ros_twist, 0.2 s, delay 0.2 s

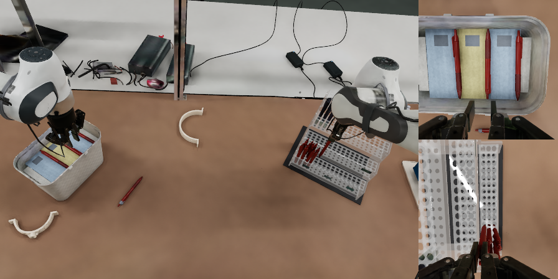R 622 -540 213, 0 -1 -100, -86 52 0, 9. L 583 335 214, 0 1 -100, 84 -54 0, 25. Camera -10 -6 1097, 57 -9 -82, -3 -100 9

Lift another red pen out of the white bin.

right_twist: {linear: {x: 0.008, y: 0.012, z: -0.011}, angular: {x: 0.00, y: 0.00, z: 0.00}}
right_gripper: {position: 0.000}
left_twist: {linear: {x: 0.038, y: 0.054, z: -0.073}, angular: {x: 0.01, y: 0.00, z: -0.02}}
left_gripper: {position: 0.025}
